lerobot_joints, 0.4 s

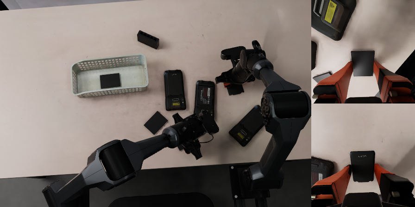R joints -2 117 -65 1 43 -12, 352 -307 12, 0 0 -100, 13 -99 0, 59. L joints -70 128 -91 -2 57 3, 160 -104 12, 0 0 -100, -93 -37 0, 52. Camera 2 17 1105, 26 -3 -96, -10 -99 0
{"right_j1.pos": -1.8, "right_j2.pos": 117.3, "right_j3.pos": -65.0, "right_j4.pos": 1.2, "right_j5.pos": 43.0, "right_j6.pos": -12.0, "right_grip.pos": 59, "left_j1.pos": -70.1, "left_j2.pos": 128.3, "left_j3.pos": -91.1, "left_j4.pos": -2.0, "left_j5.pos": 57.3, "left_j6.pos": 2.7, "left_grip.pos": 52}

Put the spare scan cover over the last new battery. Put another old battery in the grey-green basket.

{"right_j1.pos": -0.5, "right_j2.pos": 112.5, "right_j3.pos": -66.7, "right_j4.pos": 1.1, "right_j5.pos": 49.9, "right_j6.pos": -9.2, "right_grip.pos": 39, "left_j1.pos": -68.4, "left_j2.pos": 124.4, "left_j3.pos": -93.2, "left_j4.pos": -1.8, "left_j5.pos": 63.4, "left_j6.pos": 1.8, "left_grip.pos": 32}
